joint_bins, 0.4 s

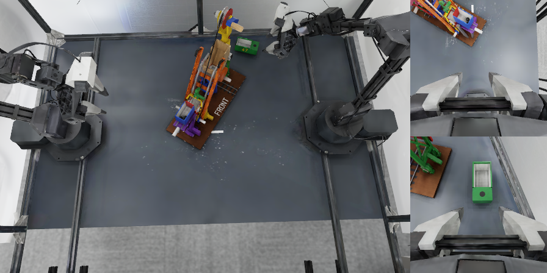R joints -76 8 40 71 36 -114, 327 -253 72, 21 66 -72, 96 -29 1, 61. L joints -3 -50 34 3 76 -3, -6 265 299, -1 -50 -87, -100 2 0, 48. Camera -319 -13 968, 30 1 -95, -2 -100 -1

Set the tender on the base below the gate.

131 136 126 140 125 117 254 128 128 128 128 128 128 193
